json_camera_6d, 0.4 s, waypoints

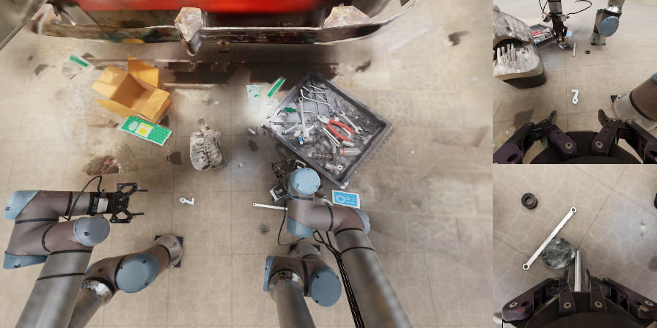R 177 97 752, 3 16 99, -53 -84 15, 38. L -418 158 659, 61 16 78, -7 99 -16, 88. Camera 819, -3 -16 -99
{"right": {"position": [0.177, 0.097, 0.752], "rotation": [-0.849, 0.524, -0.059, -0.527, -0.836, 0.153], "gripper": 0.038}, "left": {"position": [-0.418, 0.158, 0.659], "rotation": [0.792, -0.042, -0.610, -0.068, 0.985, -0.156], "gripper": 0.088}}

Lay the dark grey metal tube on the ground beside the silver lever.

{"right": {"position": [0.183, 0.092, 0.762], "rotation": [-0.873, 0.485, -0.053, -0.487, -0.859, 0.155], "gripper": 0.038}, "left": {"position": [-0.418, 0.158, 0.659], "rotation": [0.790, -0.051, -0.611, -0.055, 0.987, -0.154], "gripper": 0.087}}
